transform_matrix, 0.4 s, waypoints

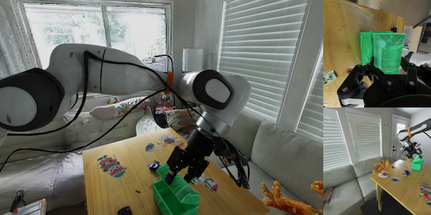R 521 -198 105, -63 1 -78, -78 1 63, 70. Camera 315 -482 480, 46 81 -37, 86 -50 -2
matrix: -0.015 -0.775 -0.632 0.521 -1.000 0.010 0.012 -0.198 -0.003 0.632 -0.775 0.105; gripper: 0.070

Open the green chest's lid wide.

matrix: -0.007 -0.776 -0.631 0.525 -1.000 0.007 0.003 -0.205 0.002 0.631 -0.776 0.109; gripper: 0.088
